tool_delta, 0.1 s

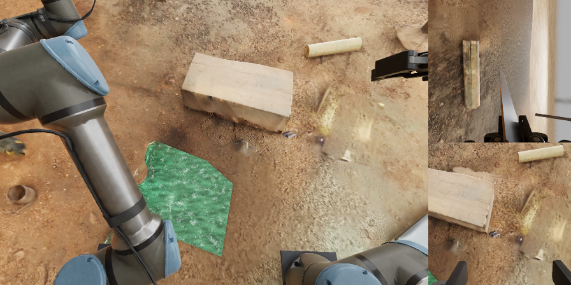R 331 334 285, 0 88 48, 100 0 0, 88. L -422 474 902, 14 39 91, 9 -92 38, 16. Camera 834, -2 91 42, 100 2 0

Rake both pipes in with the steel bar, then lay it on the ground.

L497488502499501501485
